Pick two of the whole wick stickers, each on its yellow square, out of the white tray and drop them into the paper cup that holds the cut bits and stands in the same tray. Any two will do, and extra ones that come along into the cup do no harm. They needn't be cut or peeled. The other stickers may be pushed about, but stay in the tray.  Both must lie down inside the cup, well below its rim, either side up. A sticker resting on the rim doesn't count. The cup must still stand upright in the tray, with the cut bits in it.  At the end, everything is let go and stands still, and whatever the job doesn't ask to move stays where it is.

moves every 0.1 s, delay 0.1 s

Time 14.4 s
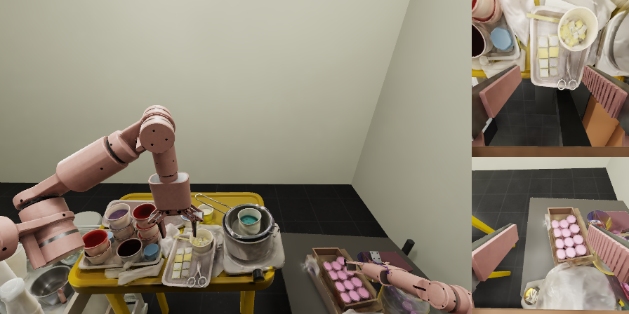C530 R609686378497568573600505500082e613630251 L461625354500600500600500503066e410571327 E500530

L497532476
L497537479
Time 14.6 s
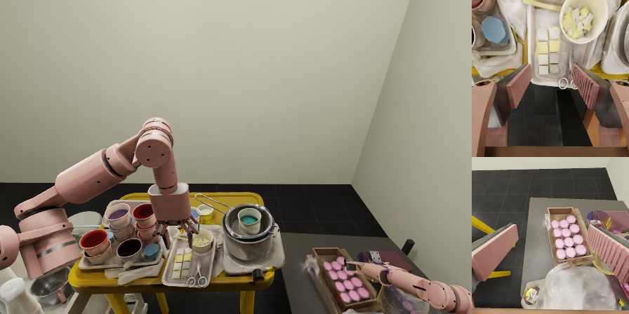C530 R609686378497568573600505500082e613630251 L461631350500600500600500504053e409577325 E500530

L498540485e494533487
L498532492e496524490
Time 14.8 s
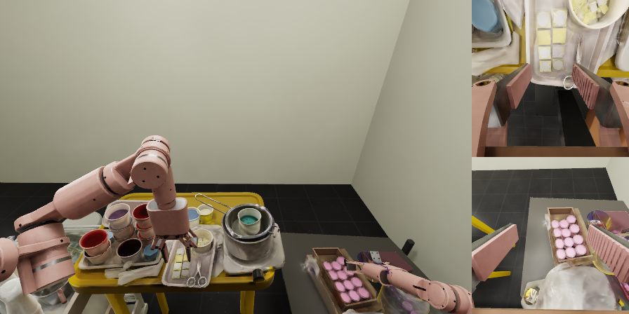C530 R609686378497568573600505500082e613630251 L460639347500600500600500504053e407583323 E500530

L499522496
L500513499
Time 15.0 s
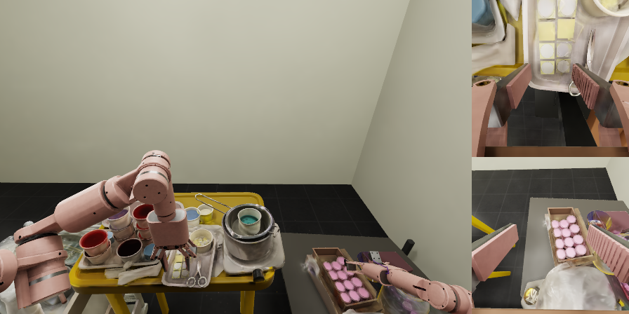C530 R609686378497568573600505500082e613630251 L459644345499600499600501504053e406588322 E500530

L500509499
L500504500
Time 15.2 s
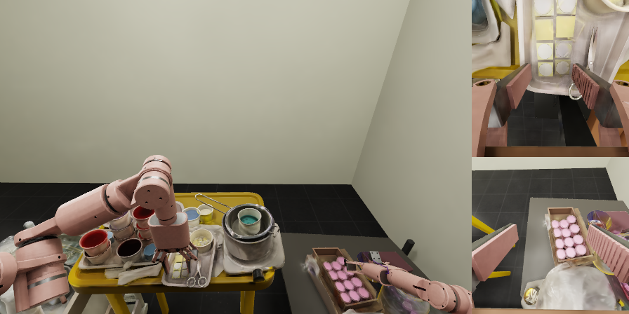C530 R609686378497568573600505500082e613630251 L460647345500600500600500504053e406589321 E500530

hold
hold
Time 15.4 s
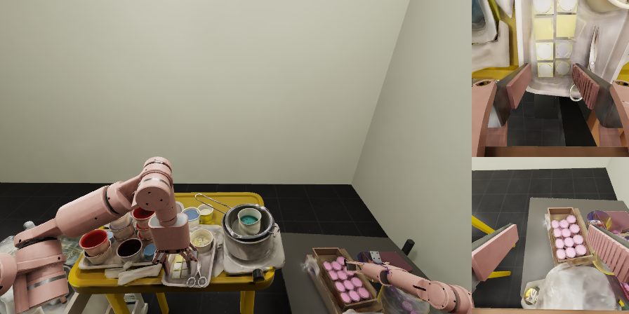C530 R609686378497568573600505500082e613630251 L460648345500600500600500504053e406589321 E500530

hold
L500501500
L502501500
L502502499501499500500
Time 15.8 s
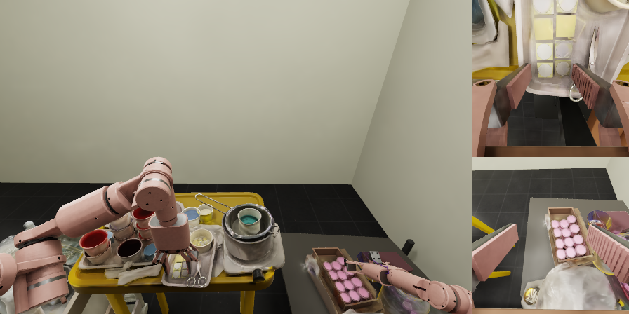C530 R609686378497568573600505500082e613630251 L460648345500600500600500504053e406590321 E500530

L502501499
L502502499
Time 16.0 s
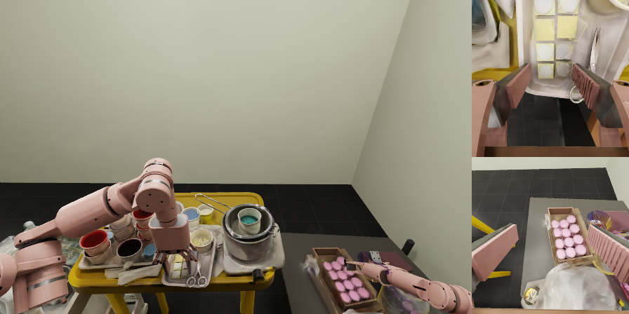C530 R609686378497568573600505500082e613630251 L460648345499600501600501505053e406590321 E500530

L502501500
L500500500
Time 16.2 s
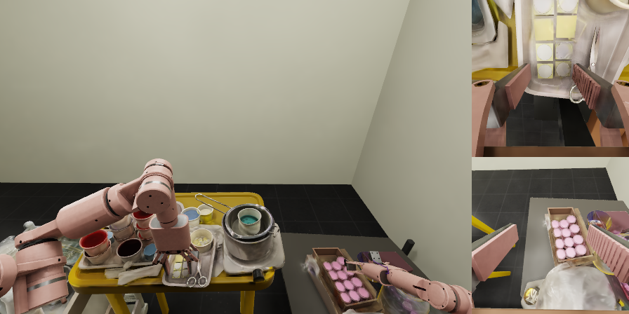C530 R609686378497568573600505500082e613630251 L460649345499600501600501505055e406590321 E500530

L500500500
hold
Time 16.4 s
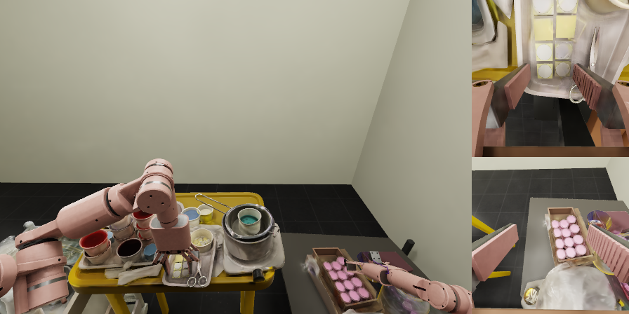C530 R609686378497568573600505500082e613630251 L460648345499600501600501505055e406590321 E500530

hold
L500499500
L501497500
L501498500
L502499500
hold
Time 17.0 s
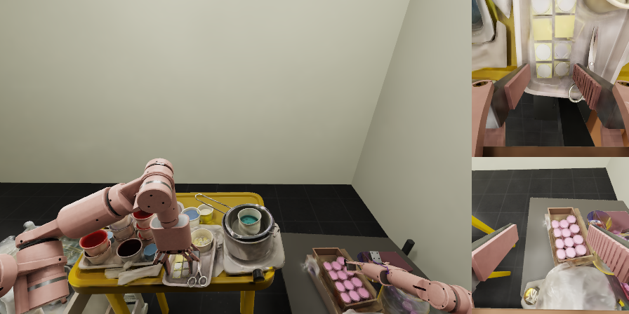C530 R609686378497568573600505500082e613630251 L460648345499600501600501505055e406590321 E500530

hold
hold
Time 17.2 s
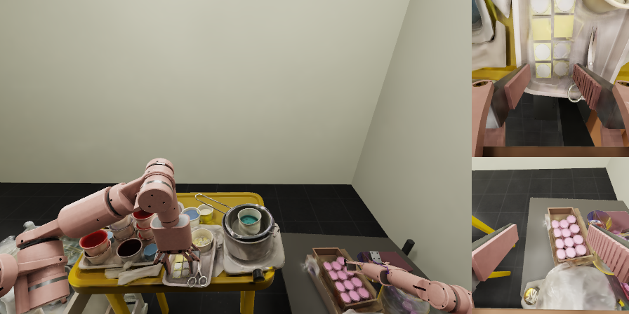C530 R609686378497568573600505500082e613630251 L461648345499600501600501505055e406590321 E500530

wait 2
L501500500
L501501499
L502501498
L502501498499501500500
hold
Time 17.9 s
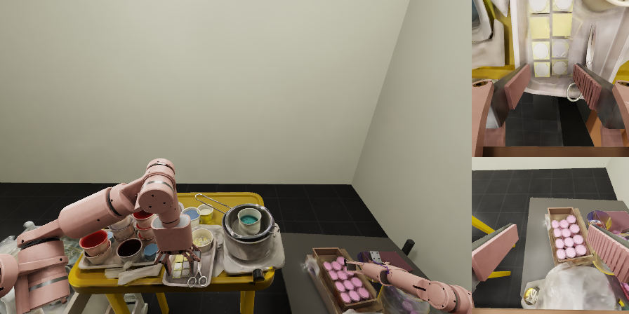C530 R609686378497568573600505500082e613630251 L461648345499600501600501505055e407590320 E500530

L500502500
L500502500
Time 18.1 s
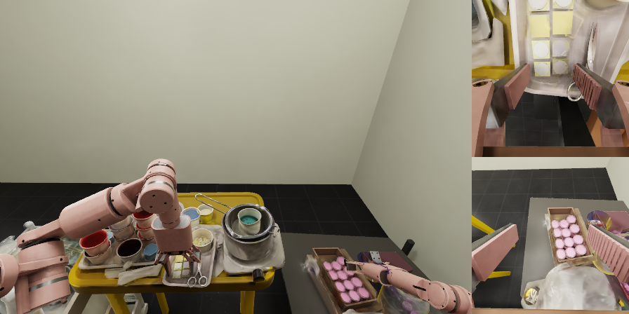C530 R609686378497568573600505500082e613630251 L461649345499600500600501504055e407590320 E500530

L500502500
L500503500
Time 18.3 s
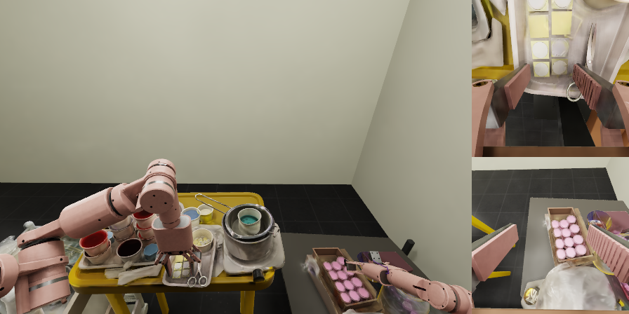C530 R609686378497568573600505500082e613630251 L461649345499600500600501504055e407590320 E500530

L500503500
L500502500
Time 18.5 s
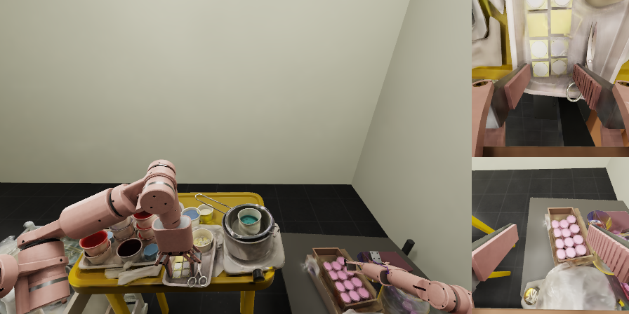C530 R609686378497568573600505500082e613630251 L462649345500600500600501504055e407590320 E500530

L500502500
L501503500
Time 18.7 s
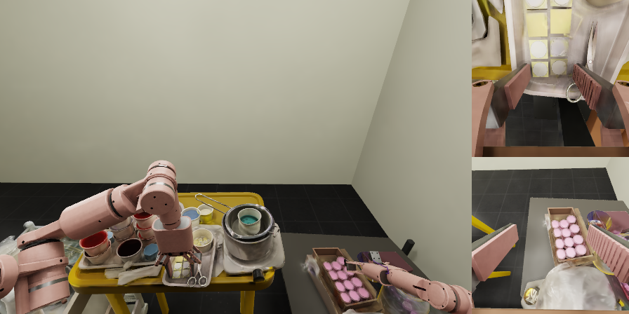C530 R609686378497568573600505500082e613630251 L462650345500600500600500504055e407590320 E500530

L500503500
L500502500
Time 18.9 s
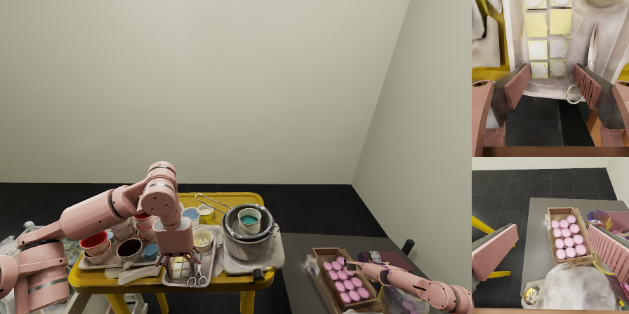C530 R609686378497568573600505500082e613630251 L462650345499600500600501504055e407590320 E500530

L500502500
L500502500
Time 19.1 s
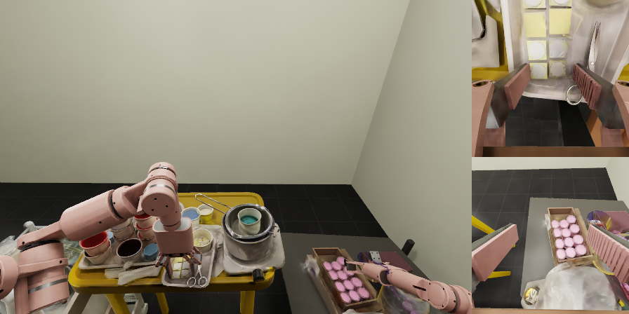C530 R609686378497568573600505500082e613630251 L462651345499600500600501504055e407590320 E500530

L500503500
L500503500
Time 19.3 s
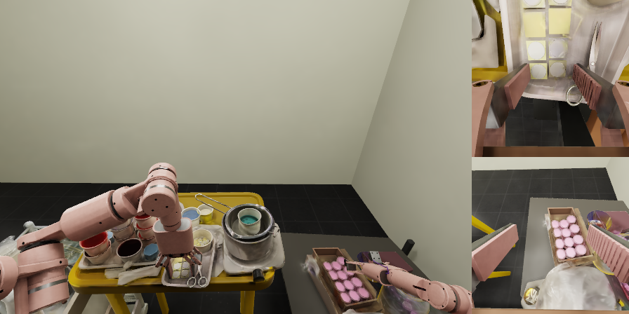C530 R609686378497568573600505500082e613630251 L462651345500600500600500504055e407591320 E500530

hold
L500500500
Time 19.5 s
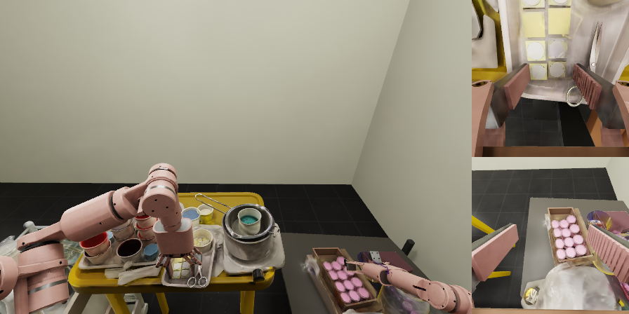C530 R609686378497568573600505500082e613630251 L462651345500600500600500504055e407591320 E500530

hold
L500500500
L500499499
hold
L500499500500500500495
L500498500500500500495
L500498500500500500495
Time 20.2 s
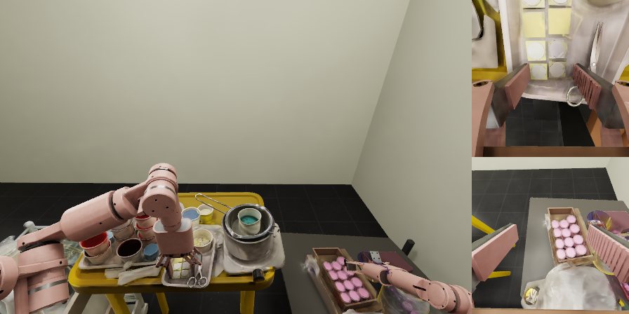C530 R609686378497568573600505500082e613630251 L462651345499600500600501504053e407591320 E500530

L500498500500500500495
L500499500500500500495
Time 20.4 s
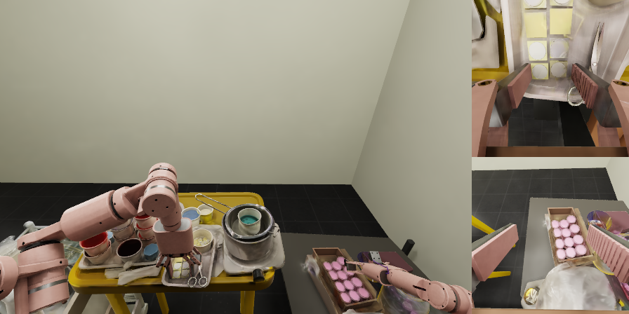C530 R609686378497568573600505500082e613630251 L461651345499600500600501504051e407591320 E500530

L500499500500500500495
L500499500500500500495
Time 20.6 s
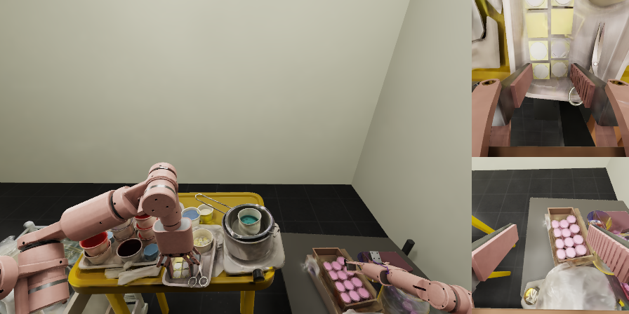C530 R609686378497568573600505500082e613630251 L461651345499600500600501504048e407590320 E500530

L500500500500500500495
L500500499500500500495
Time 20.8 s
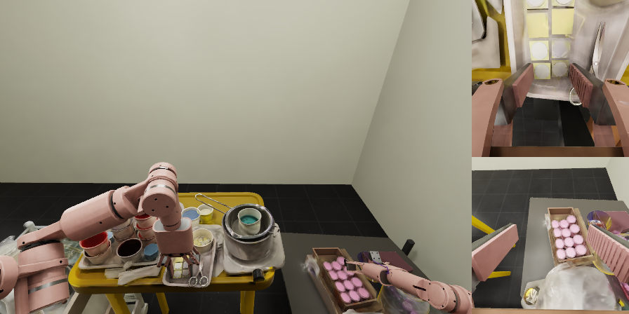C530 R609686378497568573600505500082e613630251 L461651345499600500600501504046e407590320 E500530

L500500500500500500495
hold
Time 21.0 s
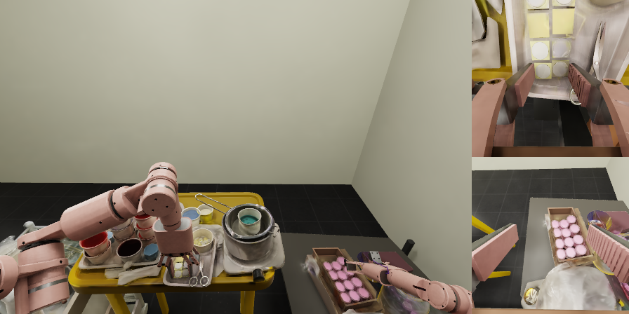C530 R609686378497568573600505500082e613630251 L461651345499600500600501504044e407590320 E500530

hold
hold
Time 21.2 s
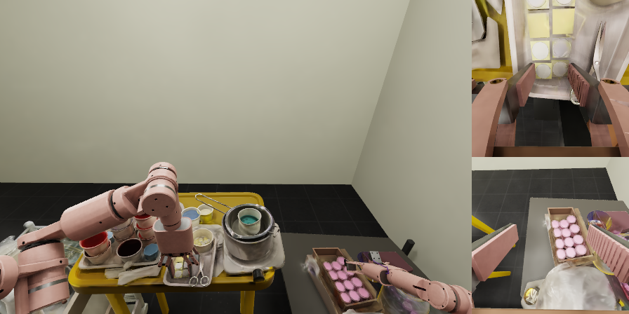C530 R609686378497568573600505500082e613630251 L461651345499600500600501504042e407590320 E500530

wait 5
L500495500
L500490500
L501484502501503499500
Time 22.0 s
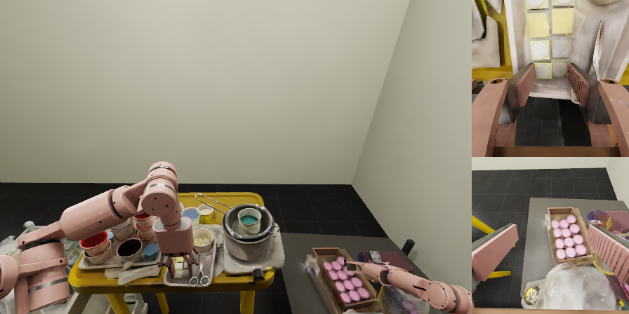C530 R609686378497568573600505500082e613630251 L462650345499600500600501504042e407590320 E500530

L502479504503506498500
L506478511505510496500
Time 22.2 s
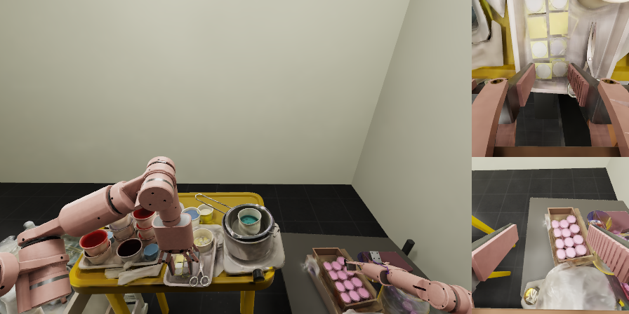C530 R609686378497568573600505500082e613630251 L462646345501600501600499501042e407588321 E500530

L508480517507514495500
L510485522508516495500
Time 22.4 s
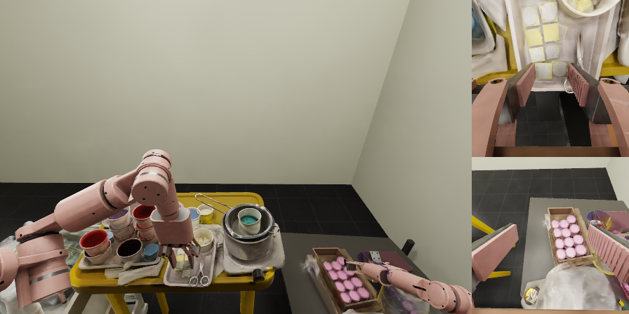C530 R609686378497568573600505500082e613630251 L463642346503600503600498494042e407587322 E500530

L512489526508517495500
L513493528508517495500
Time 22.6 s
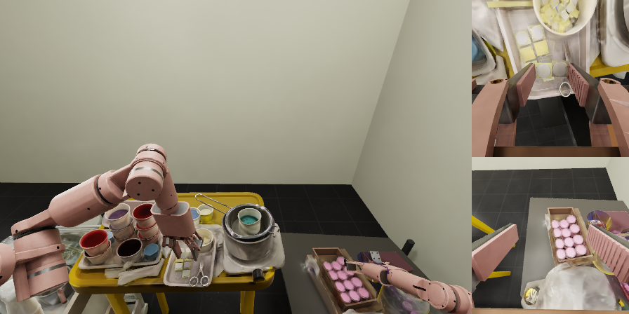C530 R609686378497568573600505500082e613630251 L466639350508599508598494481042e405585323 E500530

L514496529508518494500
L512499527508517495500
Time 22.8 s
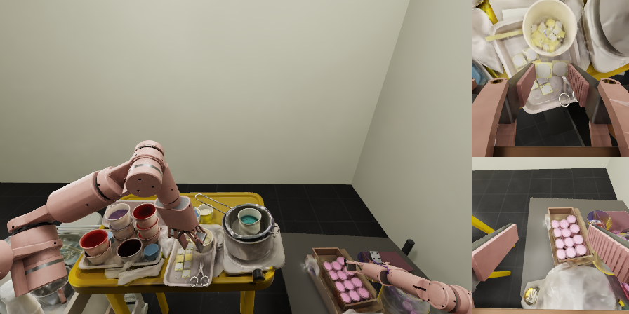C530 R609686378497568573600505500082e613630251 L470637358515598514593490464042e403583324 E500530

L510500525507515495500
L507500517505512496500
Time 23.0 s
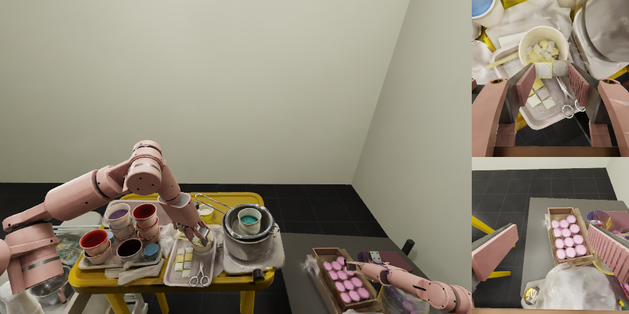C530 R609686378497568573600505500082e613630251 L473637363521596517587489452042e401582325 E500530

L504500512504509497500
L503500506502505499500
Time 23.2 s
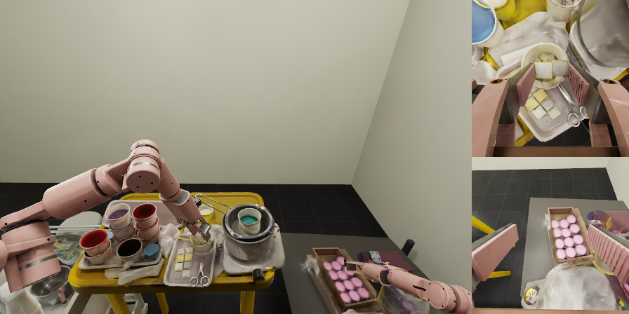C530 R609686378497568573600505500082e613630251 L474636367525595519582489444042e399582325 E500530

hold
hold
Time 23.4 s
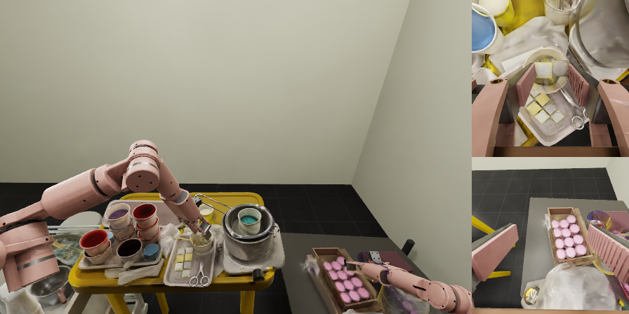C530 R609686378497568573600505500082e613630251 L474637368526595519581489442042e398582325 E500530

hold
hold
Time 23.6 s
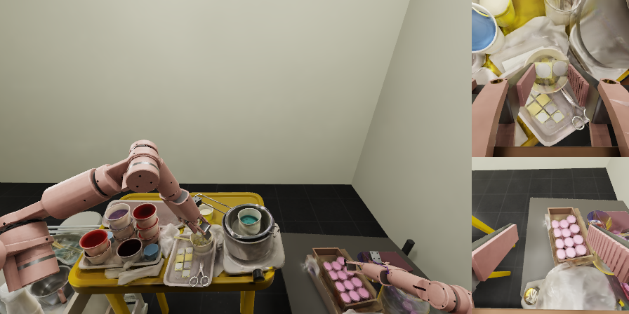C530 R609686378497568573600505500082e613630251 L474637368526595519581490442042e398582325 E500530

L500500500500500500508
L500500500500500500508
L500500500500500500506
